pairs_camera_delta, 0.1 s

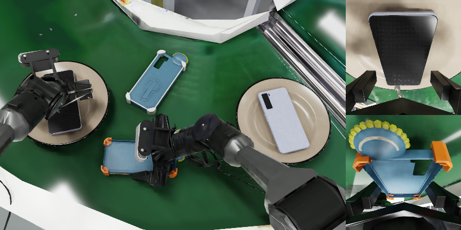R -73 96 872, -67 29 68, -4 90 -43, 79. L -263 -46 875, -14 -8 99, -97 19 -12, 83. Camera 871, 3 -41 -91

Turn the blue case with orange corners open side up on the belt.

R: position x=+1 y=+7 z=+5 rotation rx=+1.5 ry=-0.5 rz=-2.5 grip=-12 | L: position x=+0 y=+0 z=+0 rotation rx=+0.0 ry=+0.0 rz=+0.1 grip=+1
